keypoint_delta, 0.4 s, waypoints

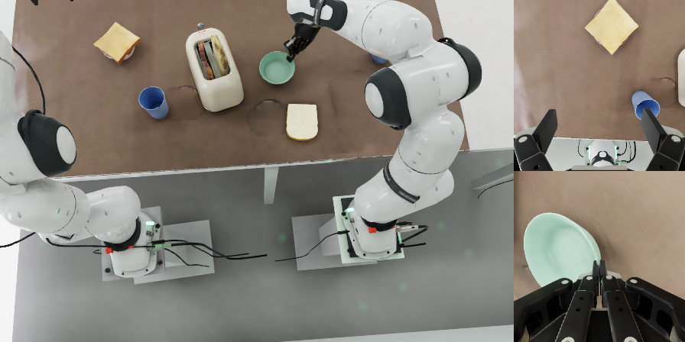R 100 1089 706, -33 92 -23, 72 40 57, 4. L -525 772 672, 0 100 2, 99 0 12, 88. Camera 1145, -1 96 27, 100 1 0

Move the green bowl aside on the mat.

R495498567508502498502499493
